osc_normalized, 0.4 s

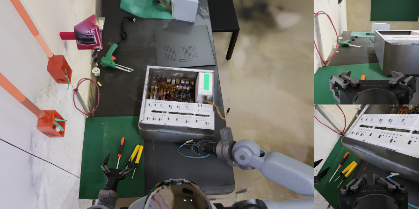R 320 -100 168, 34 64 -69, 44 -76 -49, 17. L 299 206 116, 94 -18 -27, -19 -98 1, 102. Camera 9 33 1236, 44 -1 -90, -4 -100 -1

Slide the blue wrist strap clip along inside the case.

[0.011, -0.041, -0.182, 0.056, 0.063, -0.407, 0.57, 0.000, 0.000, 0.000, 0.000, 0.000, 0.000, -1.00]
